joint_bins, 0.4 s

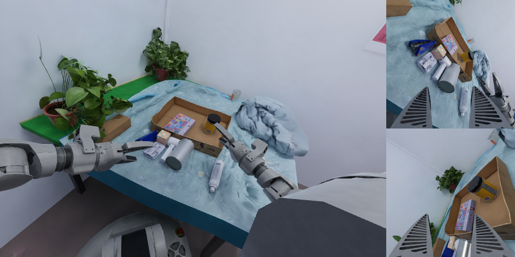R joints -97 4 47 -121 71 -49 17, 337 -403 192, 99 13 -11, -2 -52 -86, 99. L joints 73 18 2 -119 -113 67 43, 302 -51 167, 38 -79 -48, -16 -57 81, 97. Base. Head -24 41. Camera -109 0 632, 68 -40 -61, -35 -91 20

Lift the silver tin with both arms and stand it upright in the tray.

155 108 147 137 222 60 11 210 63 148 191 171 111 125 142 205 128 128 128 128 128
